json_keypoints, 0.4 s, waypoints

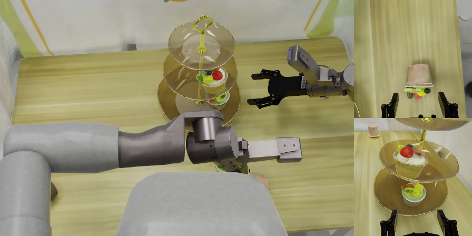R 569 -224 108, 29 85 -44, 95 -29 8, 70. L 329 -166 103, 10 -39 -91, -99 5 -13, 70. Camera -79 27 1047, 52 -4 -85, -7 -100 0
{"right": {"points": [534.0, -325.3, 161.3, 526.1, -210.7, 104.6, 611.7, -236.3, 111.7]}, "left": {"points": [317.0, -119.2, 213.1, 284.8, -164.1, 97.4, 374.1, -168.2, 109.4]}}

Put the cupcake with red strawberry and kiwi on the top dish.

{"right": {"points": [533.9, -325.2, 161.0, 525.8, -210.5, 104.3, 611.9, -236.3, 111.6]}, "left": {"points": [316.7, -123.6, 210.4, 284.5, -165.1, 93.5, 373.8, -170.4, 105.6]}}
